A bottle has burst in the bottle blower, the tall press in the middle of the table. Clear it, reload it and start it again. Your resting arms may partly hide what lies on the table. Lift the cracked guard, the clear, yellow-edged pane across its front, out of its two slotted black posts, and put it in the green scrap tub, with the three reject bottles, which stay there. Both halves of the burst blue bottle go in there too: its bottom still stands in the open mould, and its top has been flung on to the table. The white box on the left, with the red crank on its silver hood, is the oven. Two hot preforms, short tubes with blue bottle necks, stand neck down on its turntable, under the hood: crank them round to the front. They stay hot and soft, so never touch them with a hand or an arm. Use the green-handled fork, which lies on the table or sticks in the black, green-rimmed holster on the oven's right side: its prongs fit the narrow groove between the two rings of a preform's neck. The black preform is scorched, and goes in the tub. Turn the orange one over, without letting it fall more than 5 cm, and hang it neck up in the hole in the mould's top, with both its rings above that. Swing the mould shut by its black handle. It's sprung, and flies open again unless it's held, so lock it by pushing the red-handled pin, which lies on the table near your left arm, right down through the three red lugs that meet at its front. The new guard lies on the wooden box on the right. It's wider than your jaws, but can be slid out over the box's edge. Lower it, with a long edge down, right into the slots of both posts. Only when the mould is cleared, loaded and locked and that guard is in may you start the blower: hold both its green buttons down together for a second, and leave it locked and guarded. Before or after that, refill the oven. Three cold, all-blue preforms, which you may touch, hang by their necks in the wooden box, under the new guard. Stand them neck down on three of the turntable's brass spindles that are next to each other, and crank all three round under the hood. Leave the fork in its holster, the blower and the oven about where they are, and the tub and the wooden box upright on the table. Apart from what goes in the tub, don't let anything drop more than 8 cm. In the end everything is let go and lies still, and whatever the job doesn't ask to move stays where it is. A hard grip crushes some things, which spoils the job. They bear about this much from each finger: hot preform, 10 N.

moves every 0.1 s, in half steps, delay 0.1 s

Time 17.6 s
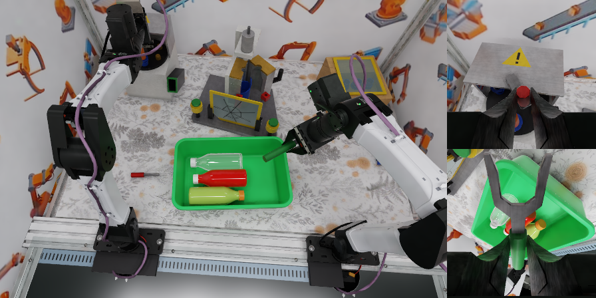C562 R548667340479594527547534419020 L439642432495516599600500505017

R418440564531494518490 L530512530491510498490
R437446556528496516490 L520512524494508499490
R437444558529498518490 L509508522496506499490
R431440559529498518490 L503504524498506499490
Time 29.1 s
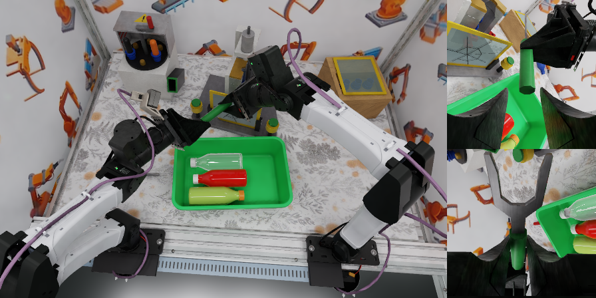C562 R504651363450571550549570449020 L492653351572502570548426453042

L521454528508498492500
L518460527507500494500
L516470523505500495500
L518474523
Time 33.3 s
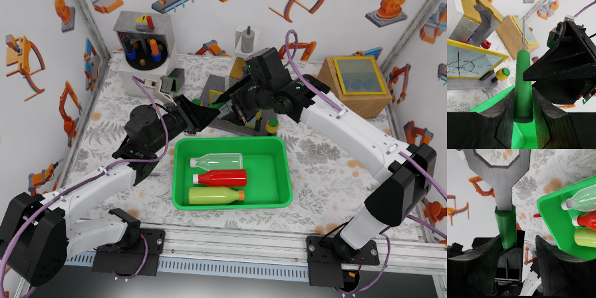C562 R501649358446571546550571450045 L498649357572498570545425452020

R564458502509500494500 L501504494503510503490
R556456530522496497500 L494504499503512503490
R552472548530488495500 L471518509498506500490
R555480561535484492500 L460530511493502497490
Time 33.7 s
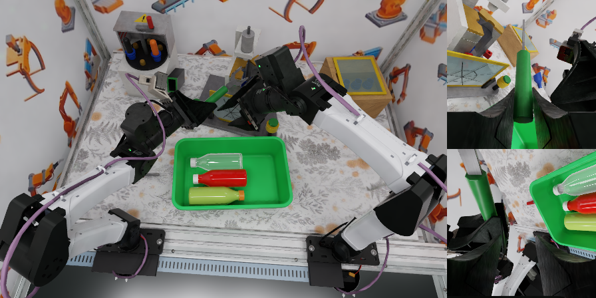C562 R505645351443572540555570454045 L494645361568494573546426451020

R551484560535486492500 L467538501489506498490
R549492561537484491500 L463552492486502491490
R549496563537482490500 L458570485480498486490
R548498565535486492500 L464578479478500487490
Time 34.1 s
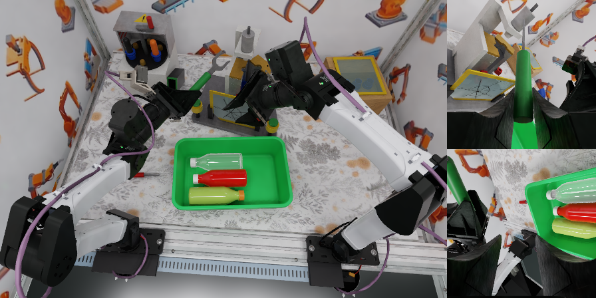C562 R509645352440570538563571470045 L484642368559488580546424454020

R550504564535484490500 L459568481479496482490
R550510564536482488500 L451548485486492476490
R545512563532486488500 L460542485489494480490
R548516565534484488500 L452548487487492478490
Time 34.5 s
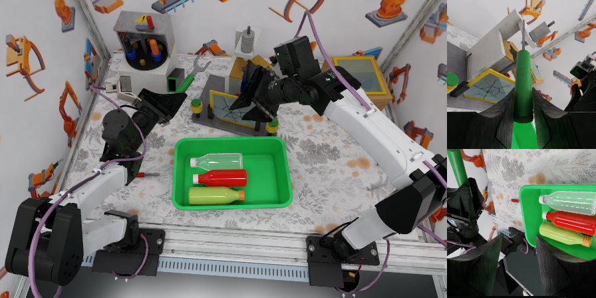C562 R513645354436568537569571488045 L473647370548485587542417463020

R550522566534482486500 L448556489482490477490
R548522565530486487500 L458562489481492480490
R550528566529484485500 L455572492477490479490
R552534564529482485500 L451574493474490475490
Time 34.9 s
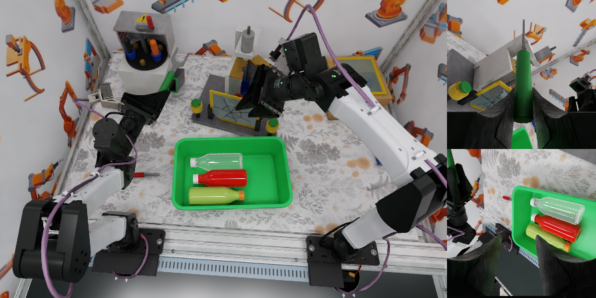C562 R516645355433566535572569509045 L461647371534480592535412468020

R550534564525486486500 L457574493475492479490
R552534564525484484500 L454576494474488477490
R552536564527482484500 L454578496473488473490
R549534563523486484500 L462576494474490477490
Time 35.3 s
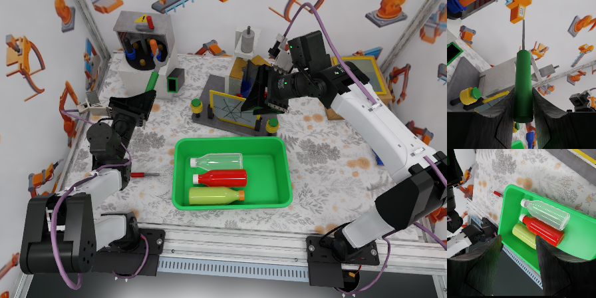C562 R520647358431565532572563528045 L449651373519481596527407476020

R553530562525484484500 L454578496474488475490
R555526561527482484500 L452578497475488473490
R553520560525486486500 L460576495476490475490
R555522561527482484500 L456578498475488473490
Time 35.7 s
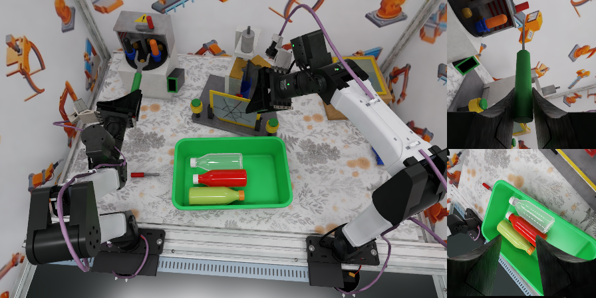C562 R522650360430565529570557542045 L439654376506483598519403482020

R559524560529478483500 L454576498475488471490
R554522557523486484500 L470570497479494478490
R558526556525484484500 L478570503479496480490
R560528556527480484500 L487564513483498481490
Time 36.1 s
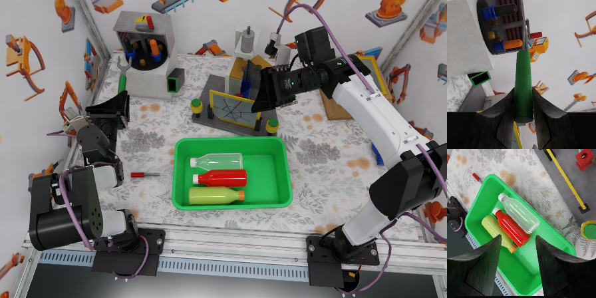C562 R526651362428565526564547560045 L428659378492488599508401489020

R565528561530474481500 L492562527484502485490
R568532562532472480500 L496556536487504489490
R569532560532468478504 L510546543490508494490
R570534556532468478500 L518548543489512496490
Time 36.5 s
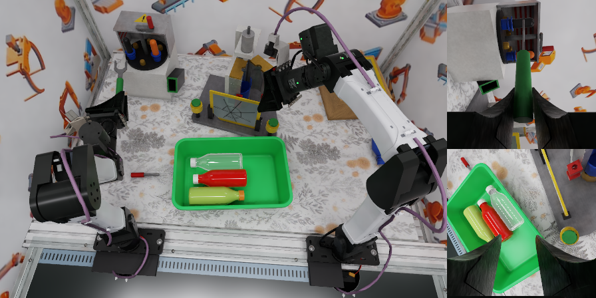C562 R530652365428565522556536575045 L424665383487493599502400493020

R571532558534466478500 L525550535487514499490
R573534559536466477500 L531550526487516499490
R569534566538468479500 L533544511487514499490
R566536573540472478500 L535538500487514499490
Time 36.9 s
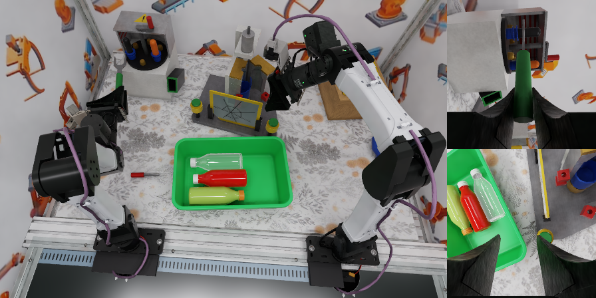C562 R534654369428567518539518590048 L422668390486493599501400494020

R547544569530482481495 L536534494487514499490
R533546562521492485495 L537532493487516499490
R524546558514500489500 L537534493487516499490
R524544558512506489500 L537532493487516499490
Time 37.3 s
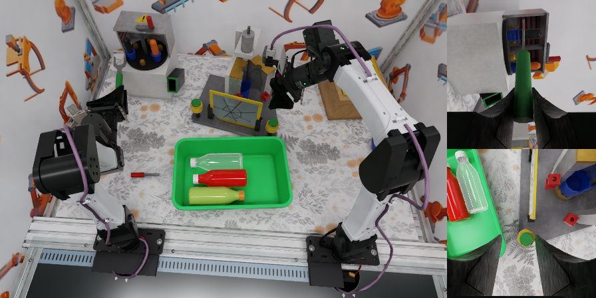C562 R536658373429568517526504596044 L422668391486494599501400494020

R525538554510508491500 L536532494487514499490
R526542549506510490500 L529532493487512499490
R529546547504512491500 L521532491489510498490
R526552543500514490500 L512528491489506498490
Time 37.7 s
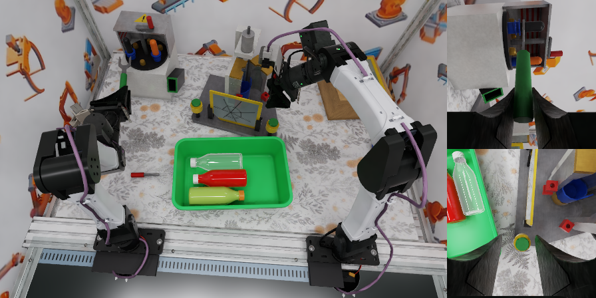C562 R533658374428567517523500597044 L425669391490495599501400495020

R526556541500514490500 L506522492492504500490
R526556541498514490500 L503514495
R531554544498516490500 L500506498
R535548545498518490500
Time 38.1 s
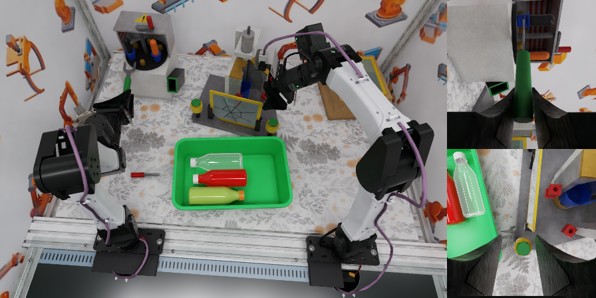C562 R531660374428567516521500598044 L426672390493499600500400499020

R539546544498518490500
R539544542498518490500
R540544542498518490500
R540544542498518490500
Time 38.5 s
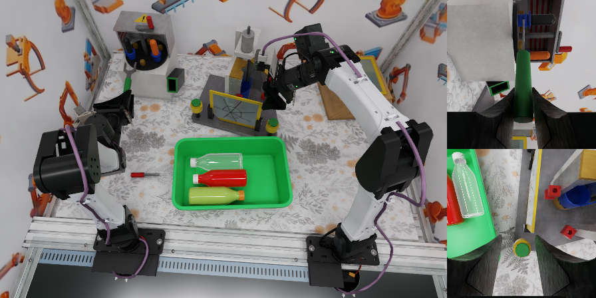C562 R531660374428567516521500598044 L426672390493499600500400499020

R535540535498516490500
R531524528498514492500
R521506518501508496500
R508496508
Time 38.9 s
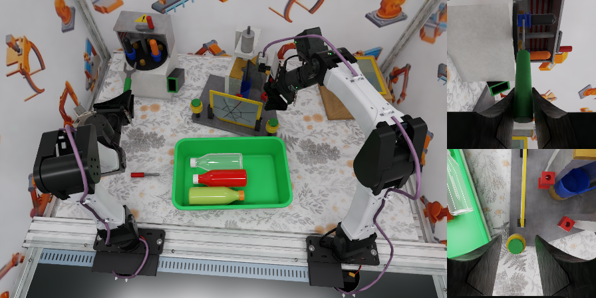C562 R535666379432571519528500596044 L426672390493499600500400499020

R500494502
R498494500
R498494500
R498494500
R498494500
R498494500
R498494500
R498494500
R498494500
R498494500
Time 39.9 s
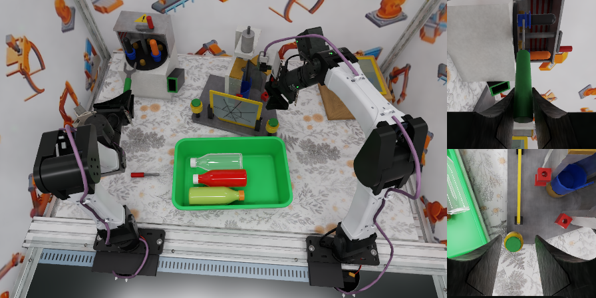C562 R536666379432571520528500596044 L426672390493499600500400499020

R498496499
hold
hold
hold
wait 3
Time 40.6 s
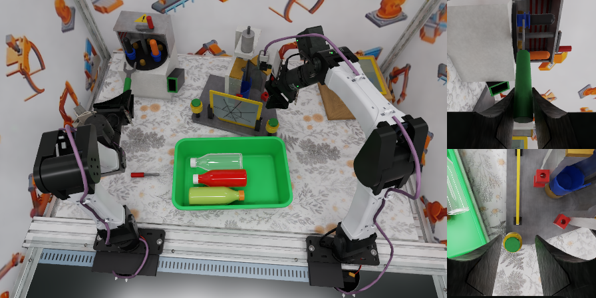C562 R535666380432570521528499596044 L426672390493499600500400499020

R495506505502500500500 L500504502
R491512514506502499500 L501506504
R476524522506502499500 L498508511
R467536528506504499500 L497508515
R470538521 L497502515
R473542515500504498500 L498494519
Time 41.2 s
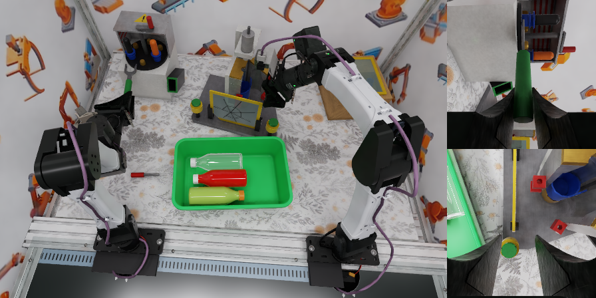C562 R533667382431569522528497596044 L426674390493500600500400500020

R479540509 L497494521
R481544504495504497500 L497494523
R480546503495504495500 L499494523500500500490
R484542502495504495500 L498494519
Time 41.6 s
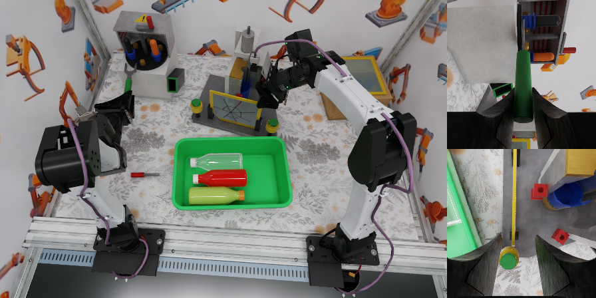C562 R529670383431569521528498596044 L426674391493500600500400500020

R488536501497504497500 L499494521
R490532500497504497500 L500498525
R489534498495504497500 L498500527
R491534498495504497500 L498502525
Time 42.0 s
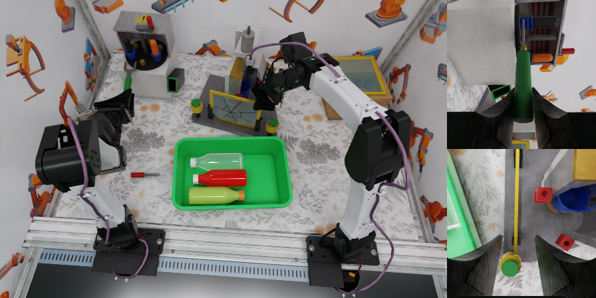C562 R526672383431569520528499596044 L426674392493499600500400499020

R494532499495504497500 L499500523
R498530500497504497500 L499498523500502498490
R500526500 L501500520
R500526500 L500502518
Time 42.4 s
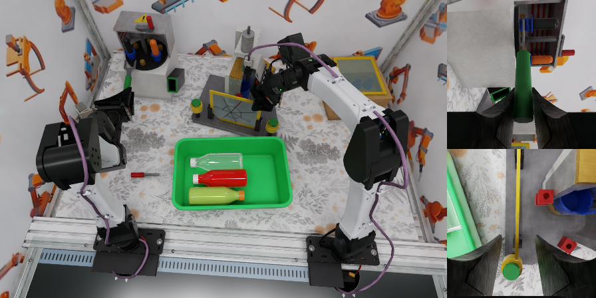C562 R526673383431569520528500596044 L425674394493498600500400498020

R500526498 L501496514
R500522500 L501494514
R500512502 L499494515
R500506502 L499494515
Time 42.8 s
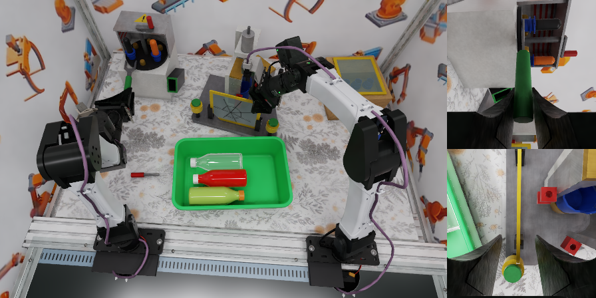C562 R525676382432570520529501596044 L425674394493499600500400499020

L501496512
L502504508
L503508503
L502508501
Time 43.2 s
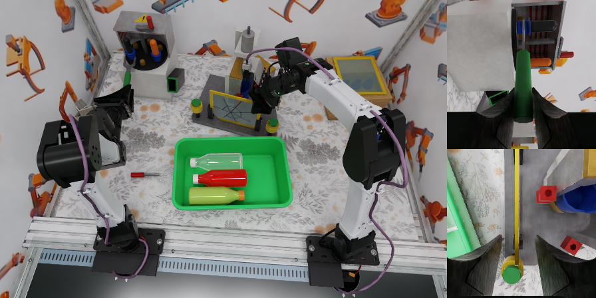C562 R526677382432571521530501596044 L425673396493498600501400498020

L502504501
hold
hold
hold
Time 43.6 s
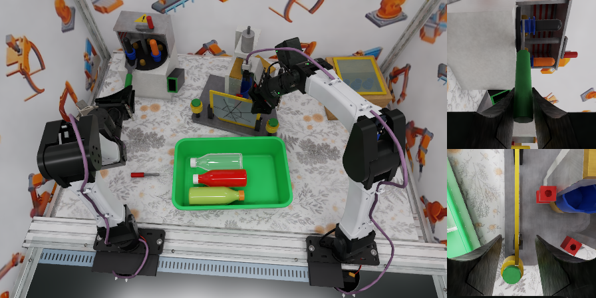C562 R526677382432571521530501596044 L426674396493499600500400499020

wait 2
R503500493498498499460 L499500502
R504502489493498497460 L499502504
R506490482491498496474 L498504511
R509476477487500495500 L497502513
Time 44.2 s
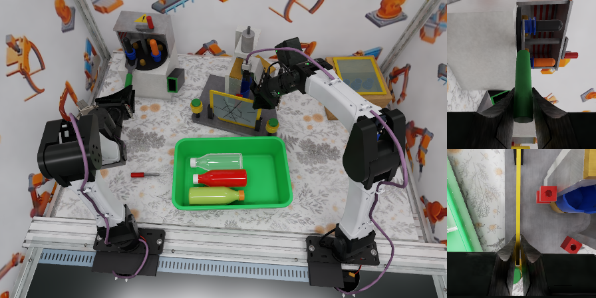C562 R526677382432571520529501596004 L425674397493499600499400499020

R510446473486500493500 L498500517
R512418471484500493500 L498500517
R514424470485500495496 L499500513
R514418470487500499497 L499502513
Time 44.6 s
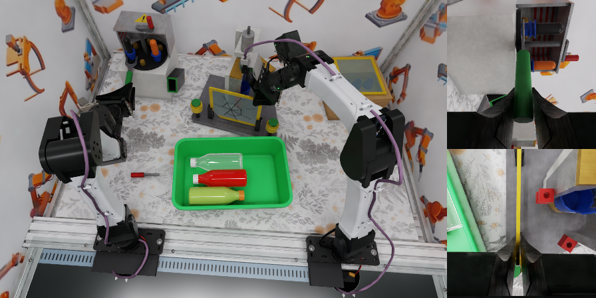C562 R525671382434572519529501596004 L425674400494499600499400499020

R512420471485500499497 L499504515
R508428473488500501497 L499506513
R504418474491502504497 L499506513
R498410476496504509497 L497506513500500502490
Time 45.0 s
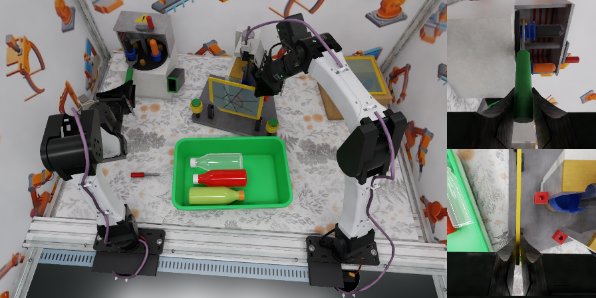C562 R526661382435574518529502596004 L425674402494498600499400498020

R491408488501504514497 L497504513
R483406488503514524497 L497502513
R475410481503522530497 L498496511
R475412461496530536497 L499488506505500503490
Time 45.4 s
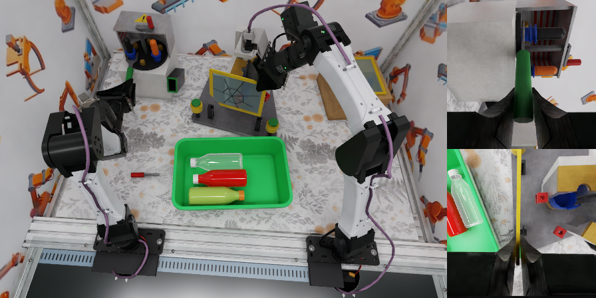C562 R526653380434573519534506594004 L425674404494498600499400498020

R471390447499534539497 L500484502
R470372443502536545497 L500478498507500503490
R469368446505540546497 L499468496509500504490
R470384449503540547497 L499458494511500504490
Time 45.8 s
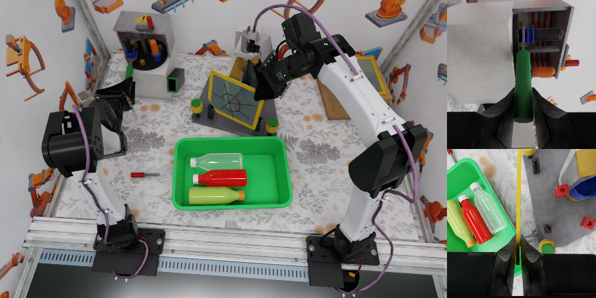C562 R524651370431569523549521585004 L425674405494497600500400497020

R470402451500542545497 L498448492513498505490
R471418455498542546497 L498446492513498505490
R474426457498544546497 L498442492515498505490
R474428459499544548497 L498446492513498505490
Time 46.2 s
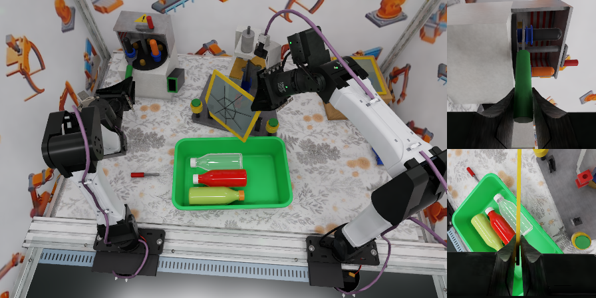C562 R521648359429563530562537570004 L425673405494496600500400496020

R474424459501546549497 L498452492511498504490
R473422461502546551497 L498452492511498504490
R473422465502548551497 L498454492511498504490
R474424467502548551497 L498454492513498503490
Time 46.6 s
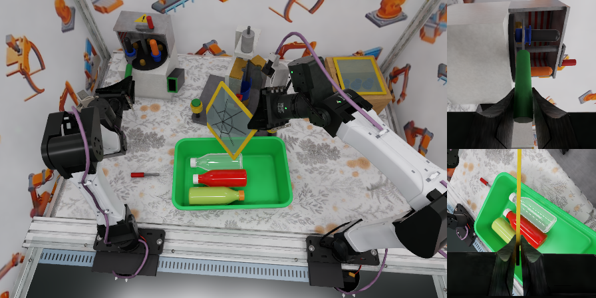C562 R519651347429560537570552549004 L425672405494496600500400496020

R477428470502550553497 L498456492511498504490
R477434470502552553496 L498460492511498504490
R479438472502554553497 L499474494509498504490
R478438474500554555497 L497492497
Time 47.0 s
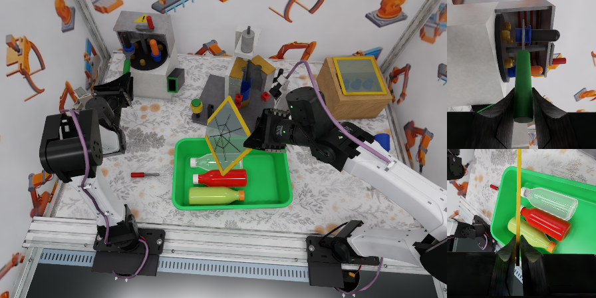C562 R517656335432557546572564528004 L425667404494492599501400492020

R478438476501554557497
R480434484500548555497
R479428490504542552497
R480422501505534548497 L500506498
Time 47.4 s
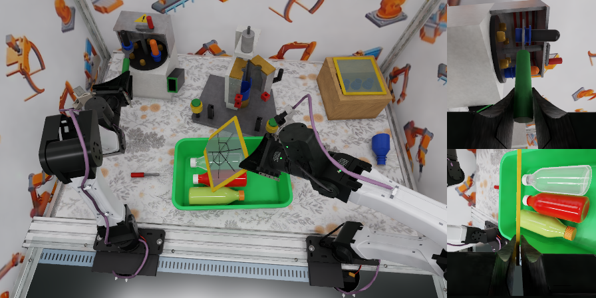C562 R515663324436556552569572507004 L425665404494490599501401490020

R479418505508530545497 L500508498
R482416510510524543497 L500512500
R482416512511520540497 L500514500
R485416514513518538497 L500514500
